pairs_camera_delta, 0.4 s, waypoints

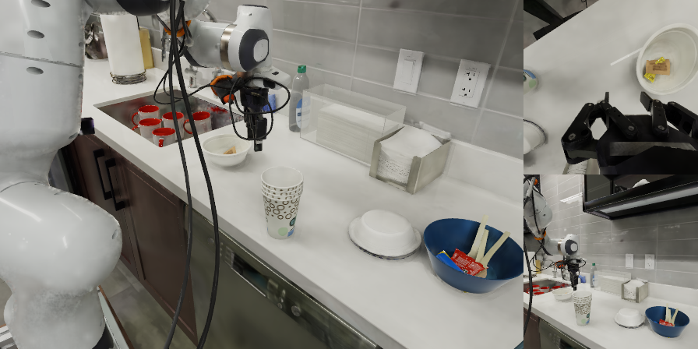R -19 -85 1031, 0 86 51, -28 -49 82, 66. Camera 539, 0 -87 -50

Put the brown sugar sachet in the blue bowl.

position x=-85 y=-23 z=+86 rotation rx=-3.0 ry=+6.8 rz=+3.9 grip=-1
